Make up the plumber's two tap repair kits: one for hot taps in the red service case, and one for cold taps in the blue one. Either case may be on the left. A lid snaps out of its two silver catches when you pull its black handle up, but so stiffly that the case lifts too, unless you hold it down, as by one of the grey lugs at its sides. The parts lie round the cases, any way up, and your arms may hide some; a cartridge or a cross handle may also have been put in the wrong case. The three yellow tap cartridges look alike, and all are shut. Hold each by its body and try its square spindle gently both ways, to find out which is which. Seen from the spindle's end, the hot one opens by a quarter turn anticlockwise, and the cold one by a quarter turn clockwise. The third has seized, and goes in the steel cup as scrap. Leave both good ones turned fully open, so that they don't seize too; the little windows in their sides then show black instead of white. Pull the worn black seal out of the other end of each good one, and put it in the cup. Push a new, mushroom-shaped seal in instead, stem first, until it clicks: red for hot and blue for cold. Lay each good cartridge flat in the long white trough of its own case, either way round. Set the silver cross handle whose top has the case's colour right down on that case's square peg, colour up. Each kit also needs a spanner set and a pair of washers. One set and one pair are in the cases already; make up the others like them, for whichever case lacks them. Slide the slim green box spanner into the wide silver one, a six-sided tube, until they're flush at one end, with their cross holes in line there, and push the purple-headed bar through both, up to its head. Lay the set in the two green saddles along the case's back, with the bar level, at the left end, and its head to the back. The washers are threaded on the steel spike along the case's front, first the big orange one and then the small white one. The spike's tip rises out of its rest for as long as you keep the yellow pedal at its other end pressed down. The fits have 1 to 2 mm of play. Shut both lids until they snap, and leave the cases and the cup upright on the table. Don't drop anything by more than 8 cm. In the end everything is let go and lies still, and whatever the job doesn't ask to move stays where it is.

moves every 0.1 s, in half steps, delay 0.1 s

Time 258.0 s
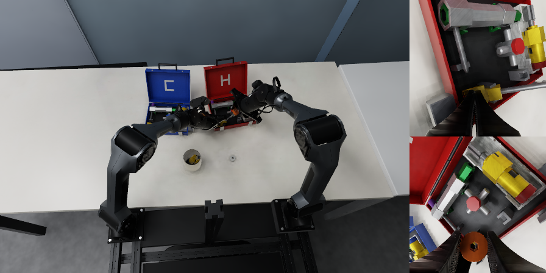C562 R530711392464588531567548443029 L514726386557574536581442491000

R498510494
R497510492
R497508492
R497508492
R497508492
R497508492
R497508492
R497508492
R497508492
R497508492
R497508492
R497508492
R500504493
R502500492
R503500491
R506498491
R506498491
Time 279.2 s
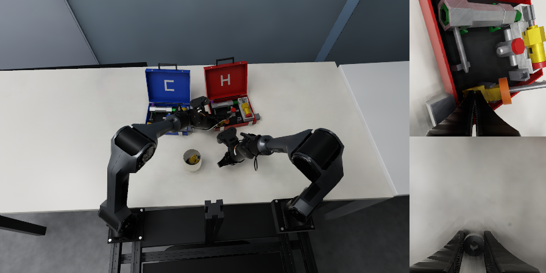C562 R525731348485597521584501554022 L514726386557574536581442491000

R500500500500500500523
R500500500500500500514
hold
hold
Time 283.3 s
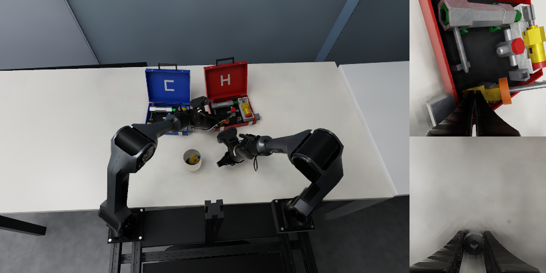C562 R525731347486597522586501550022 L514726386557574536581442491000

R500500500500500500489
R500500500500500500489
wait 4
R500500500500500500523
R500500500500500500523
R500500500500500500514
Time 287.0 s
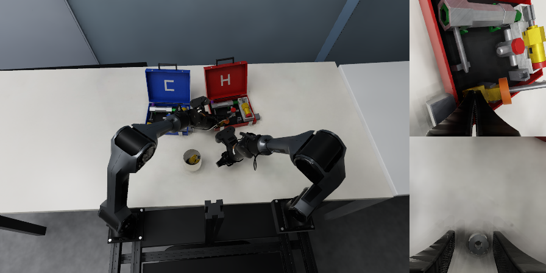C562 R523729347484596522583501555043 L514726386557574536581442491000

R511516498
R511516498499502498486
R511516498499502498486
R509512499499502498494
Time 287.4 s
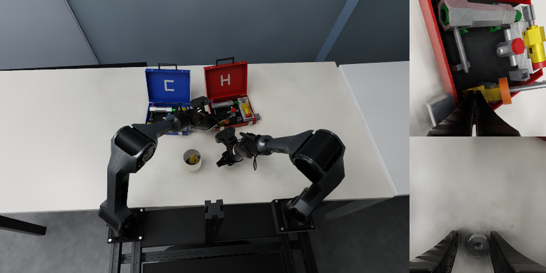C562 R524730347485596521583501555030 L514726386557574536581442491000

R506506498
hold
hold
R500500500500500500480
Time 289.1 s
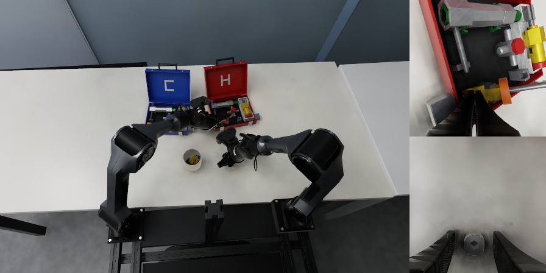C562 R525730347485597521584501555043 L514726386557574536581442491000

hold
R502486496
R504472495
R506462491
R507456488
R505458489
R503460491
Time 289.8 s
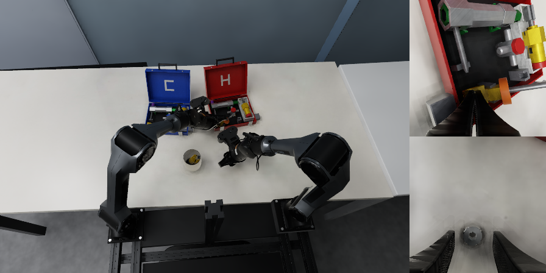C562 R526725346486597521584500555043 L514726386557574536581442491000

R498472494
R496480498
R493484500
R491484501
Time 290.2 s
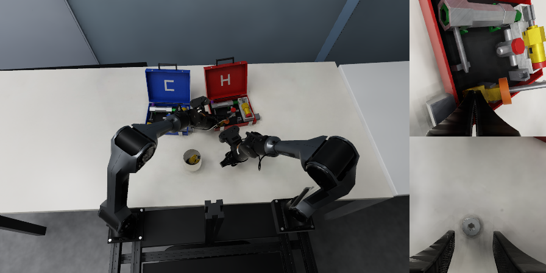C562 R527724345487597521584500554043 L514726386557574536581442491000

R491486501
R491486501
R491488501
R494492499
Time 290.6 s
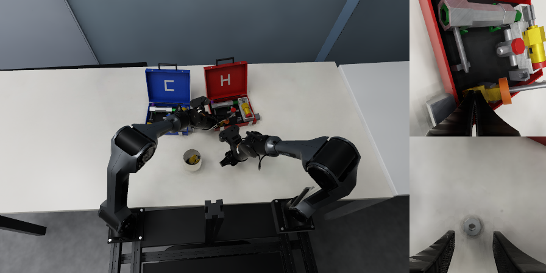C562 R526722345486597521584500554043 L514726386557574536581442491000

R497496499
hold
hold
hold
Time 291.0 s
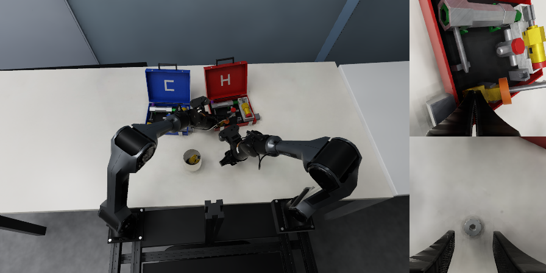C562 R526722345486597521584501554043 L514726386557574536581442491000

R495522503500494500500
R491546508500490500500
R489556512500492500500
R492556510
R499538506
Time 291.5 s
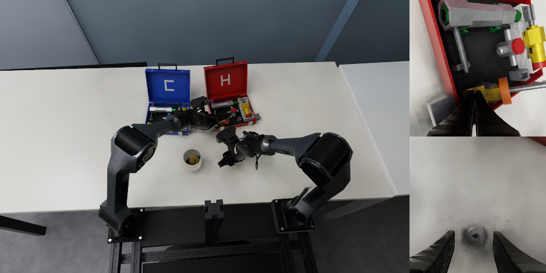C562 R524728347484597521581501558043 L514726386557574536581442491000

R503524501
R506516498
R508514497
R508514497499500498486
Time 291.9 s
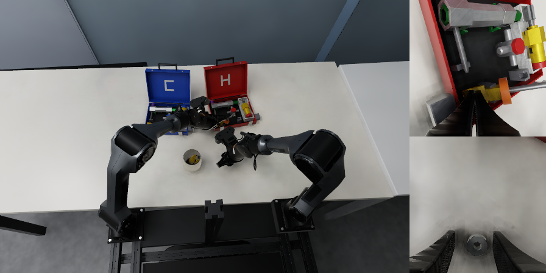C562 R523729347484596521581501558043 L514726386557574536581442491000

R508514497499500498486
R508512497499500498493
R506508498
R504504499
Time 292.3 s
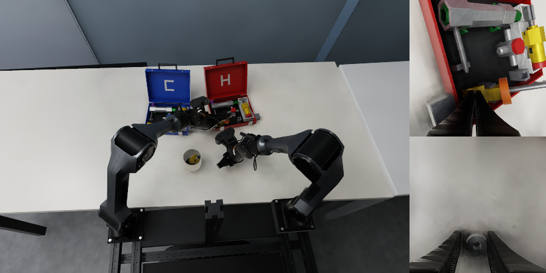C562 R524730347484597520581501558029 L514726386557574536581442491000

hold
R501500502500500500481
R500500500500500500481
R500500500500500500489
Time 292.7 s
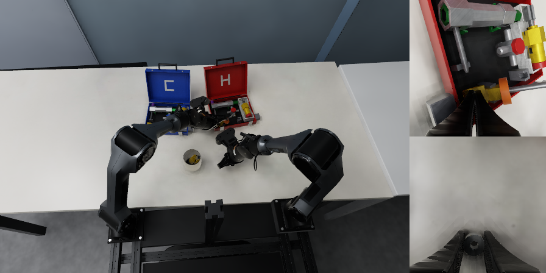C562 R524731347484597520581501558022 L514726386557574536581442491000

R500500500500500500489
R500500500500500500489
hold
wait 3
R500500500500500500523
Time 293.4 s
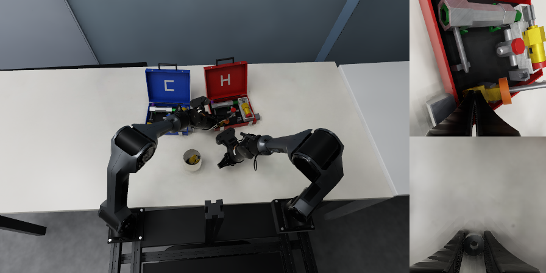C562 R524731347484597520581501558022 L514726386557574536581442491000

R500500500500500500523
R500500500500500500514
hold
hold
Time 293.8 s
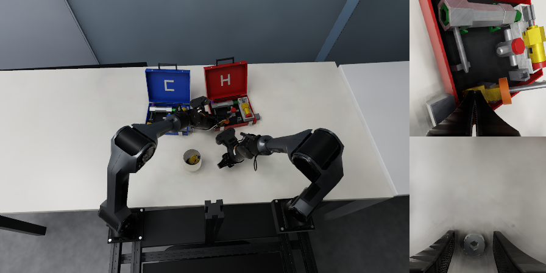C562 R524731347484597520581501558043 L514726386557574536581442491000

hold
R502486496
R503472493
R506460491
R507454488
R505458489
R503462491
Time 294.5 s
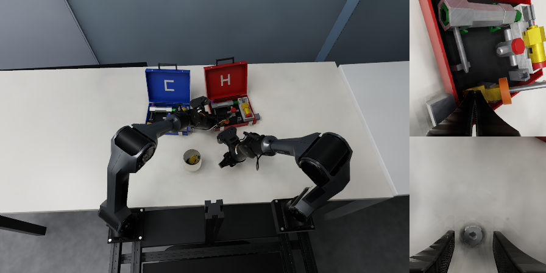C562 R526725346485597521581500558043 L514726386557574536581442491000

R498472494
R496480498
R493484500
R491486501
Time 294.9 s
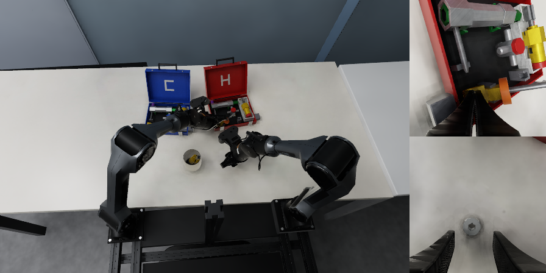C562 R527724345486597520581500558043 L514726386557574536581442491000

R491486501
R491486501
R491488501
R496492501
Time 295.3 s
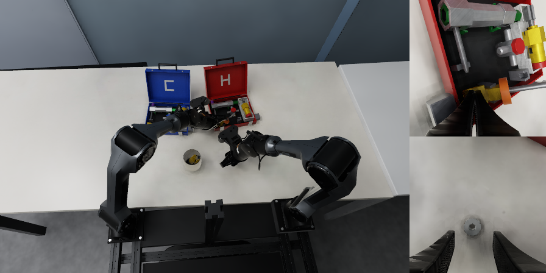C562 R526722345485597521582500558043 L514726386557574536581442491000

R497496499
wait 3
R496522505
R491544508
R488554511
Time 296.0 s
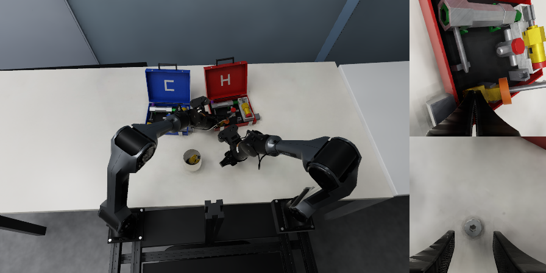C562 R525724346485597520581501558043 L514726386557574536581442491000

R491554511
R497538507
R501524502
R503516498
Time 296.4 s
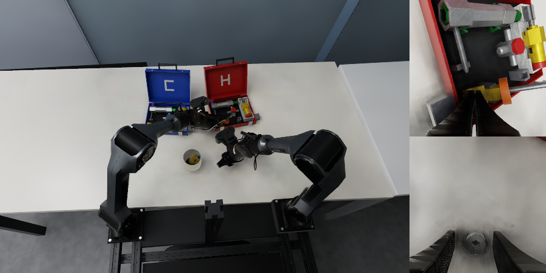C562 R523729347484596521582501558043 L514726386557574536581442491000

R505514497
R505514497499500498486
R507514496499500498486
R507512496499500498494
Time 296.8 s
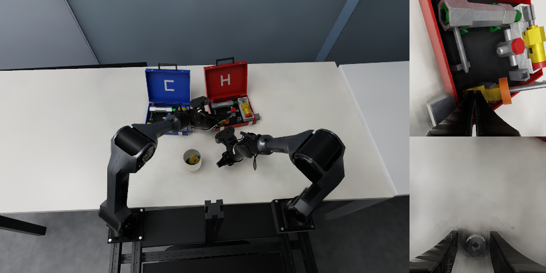C562 R523730347484596521582501558030 L514726386557574536581442491000

R505508497
R503504498
hold
R500500500500500500480
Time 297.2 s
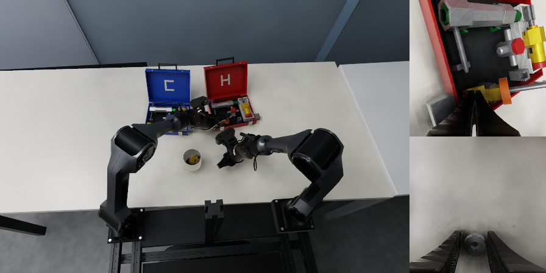C562 R524731347484597521582501558030 L514726386557574536581442491000

R500500500500500500480
R500500500500500500489
R500500500500500500489
R500500500500500500489
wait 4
R501476502
R499454503
R506414523491524516490
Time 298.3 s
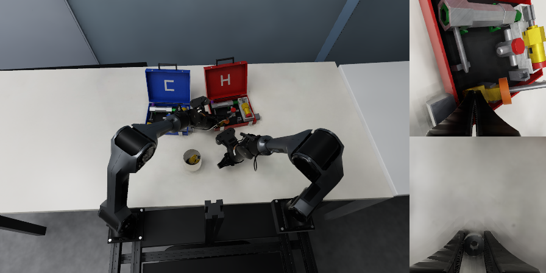C562 R524729347485597521581501558022 L514726386557574536581442491000

R509384545485546532490
R516382566469564550490
R518390577456572563490
R519406589454566575490
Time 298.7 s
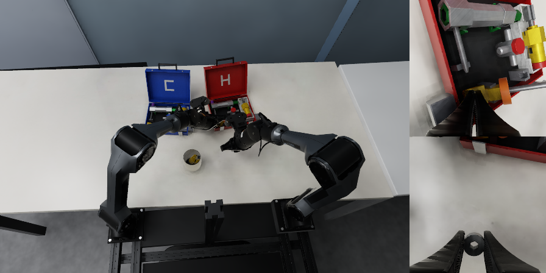C562 R528713357471595514593525527022 L514726386557574536581442491000

R516414595457558582490
R518436613476540564490
R519448629494526545490
R508484623500512524490
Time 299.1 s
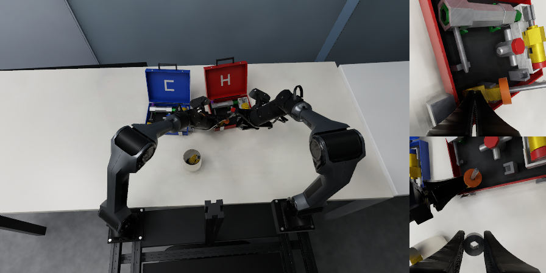C562 R533703376443581513581558493022 L514726386557574536581442491000

R498516612500504514490
R483534567498498508490
R472536533497496507490
R475516512499496506490
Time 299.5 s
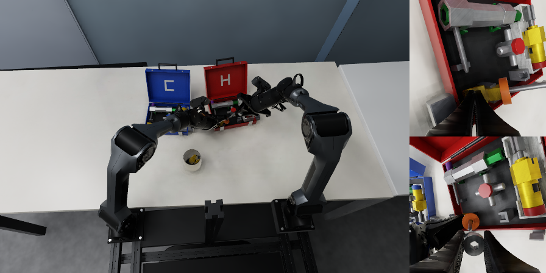C562 R533710388440579512578561489022 L514726386557574536581442491000

R482500510
R488488511505498504490
R491486511505498504490
R491484511505498504490
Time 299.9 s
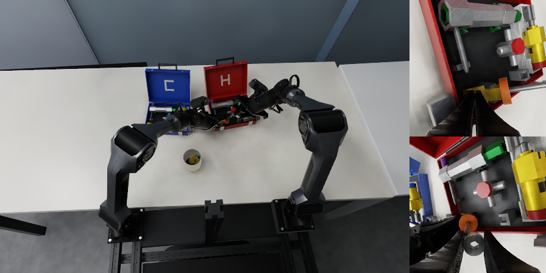C562 R531712388440579510578561489022 L514726386557574536581442491000

R492484513505498504490
R494488509
R496494505
R497498499
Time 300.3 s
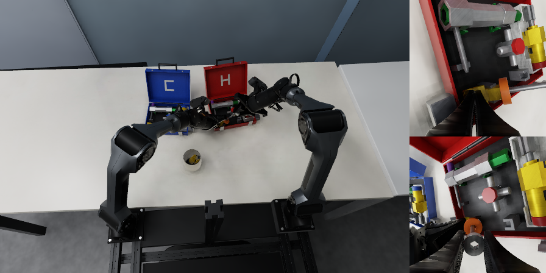C562 R530710390439578512578562491022 L514726386557574536581442491000

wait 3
R500500500
R501500502
hold
hold
R498504501
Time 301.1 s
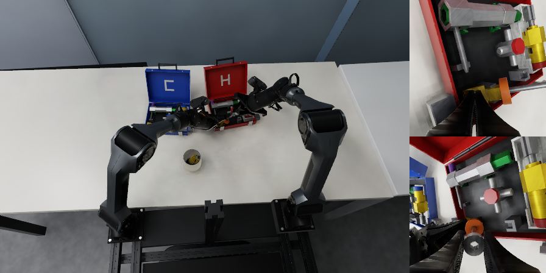C562 R530710390439578512578562491022 L514726386557574536581442491000

R497506499
R494506499
R494508499
R494508499
R494510499
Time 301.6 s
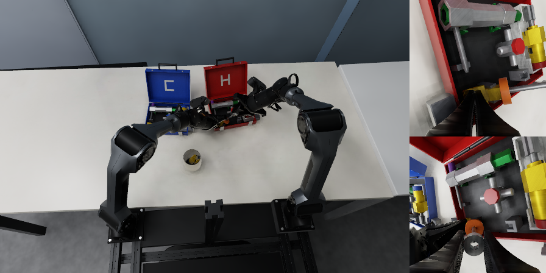C562 R529711390438578511577563491022 L514726386557574536581442491000

R496508498
R499508498
R501506497
R501506497
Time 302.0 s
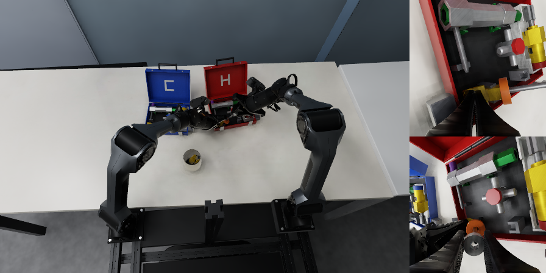C562 R528711390438578512577563492022 L514726386557574536581442491000

R501506497
R501506497
R501506497
R502506496
R502504496
hold
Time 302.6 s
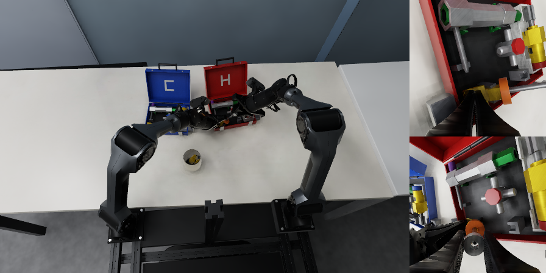C562 R528712390438578512577563491022 L514726386557574536581442491000

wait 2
R494508499
R487516499
R483524497
R482526498500502500490
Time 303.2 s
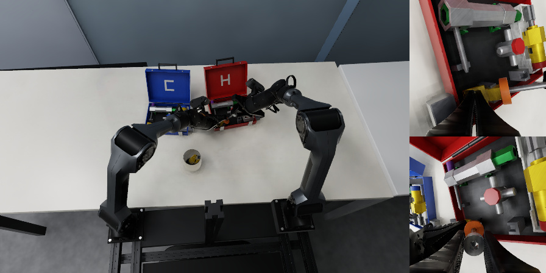C562 R527714389438578512577563491022 L514726386557574536581442491000

R482524498
R483520500
R490512499
R497504502
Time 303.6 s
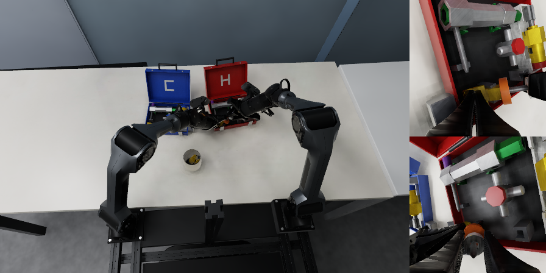C562 R524717389439578512577562490022 L514726386557574536581442491000

hold
hold
hold
R501500502501500502514
R501500502501500502509
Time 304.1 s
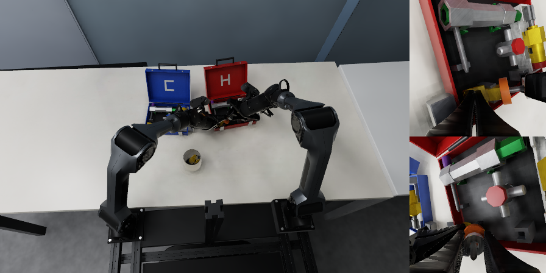C562 R524717389438578512577563491025 L514726386557574536581442491000

hold
hold
hold
hold
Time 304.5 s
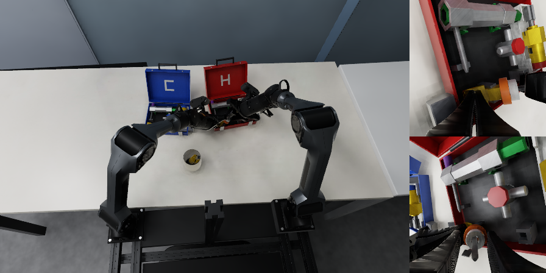C562 R524717389438578512577563491030 L514726386557574536581442491000

hold
R515484504
R526468507
R533456507
R533442507
R519450507 L500486500
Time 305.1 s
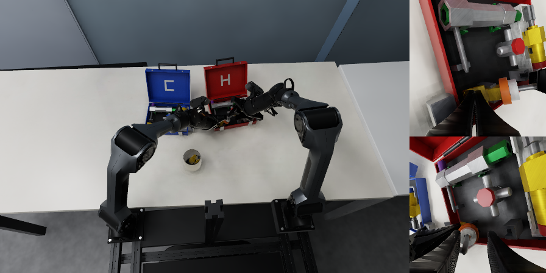C562 R529715390438578513577563488030 L514726386557574536581442491000

R507464503 L499472498
R500476500 L507462500
R497480499 L516450502
R498480501 L523444506
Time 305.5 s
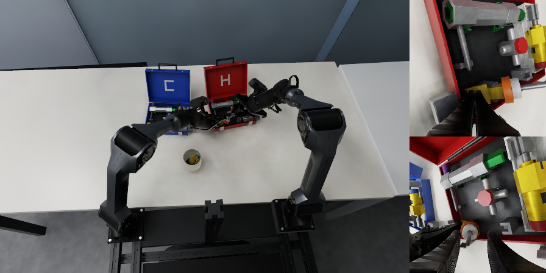C562 R530713390438578512577563488030 L513726385555576534582444493000

R498480501 L536440510506502494500
R498484501 L532442515509500492500
R498490501 L526448517509500492500
R498496501 L517458515510500493500
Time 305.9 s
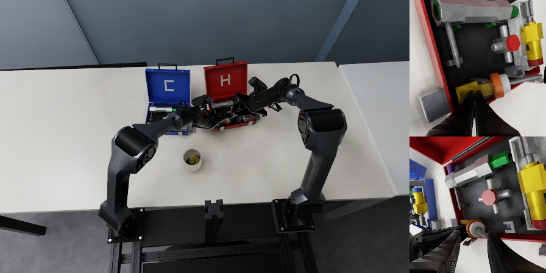C562 R530710390438577512577563490030 L515724385555577532582444494000

L516460513510500493500
L515462512510500493500
L515462512510500493500
L513464513508500494500
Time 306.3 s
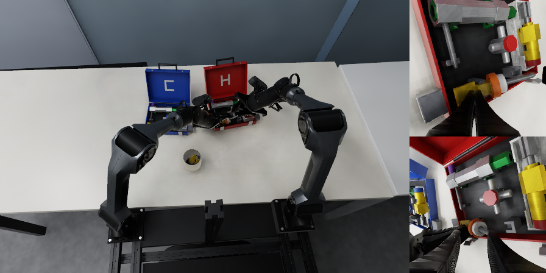C562 R530710390438577513577563490030 L516723385555577532582444493000

L509468513508500494500
L504476509507498496500
L502486506
L501490504
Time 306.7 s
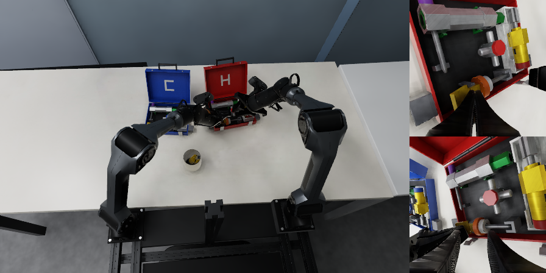C562 R530710390438577513577563490030 L517720386557575535581442491000

L498496501
hold
hold
hold
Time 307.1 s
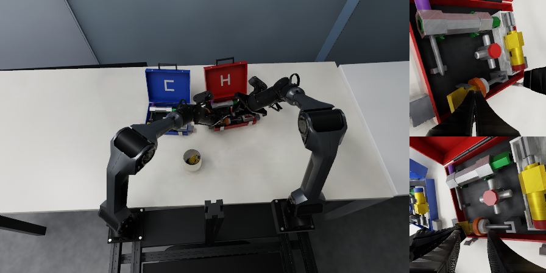C562 R530710390438577513577563490030 L517719386557574535581442491000

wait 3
R512482507508496494500 L494480502502502503500
R522466512516490492500 L491458504505506504500
R521442532541468475500 L463428520526524517500
R518428548563448460500 L440408536545540530500
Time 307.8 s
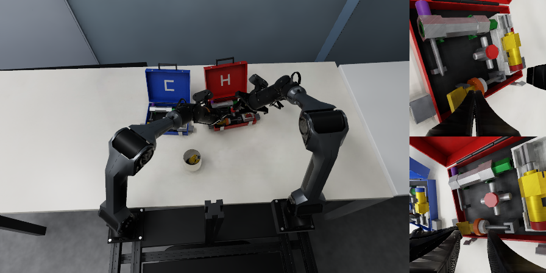C562 R532706393441579516580560500030 L516714386557574536582444486000

R504426560575432450500 L410402553558554547500
R494430562579426442500 L395404563563558559500
R484438566577424439500 L388414566563560569500
R481442573577424436500 L385422565560558575500
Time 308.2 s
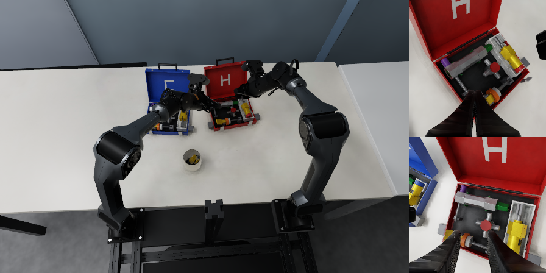C562 R532694401456585528581525552030 L501698396549575545582479446000

R478444578575424433490 L380428569555558581520
R474448580571424430490 L377432571553556585520
R470458585568426425495 L374438575547554591513
R469466591567426424500 L374444578543554596500
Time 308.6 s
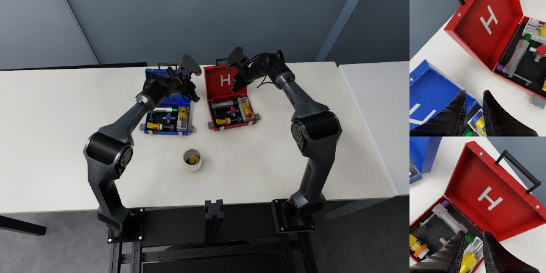C562 R527684413471584547549471582021 L482686408531577556556532424019

R466474600565428420500 L377458585534552600500
R463482607562432417500 L379478593527550605500
R468508599547450437500 L413518585513534580500
R474532590531468457500 L442546575504522555500
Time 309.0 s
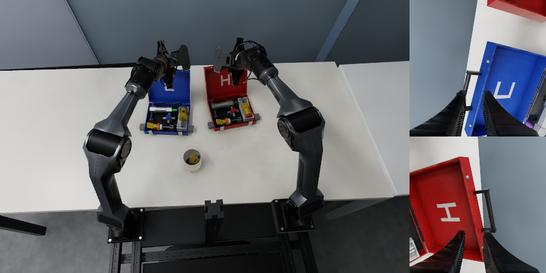C562 R522681429484575564495434575021 L463678423508574566506566425019

R484532559517484479500 L471548546496510527500
R491520530508492490500 L486534522495504511500
R493506514505496497500 L492518506
R492498510 L495508503
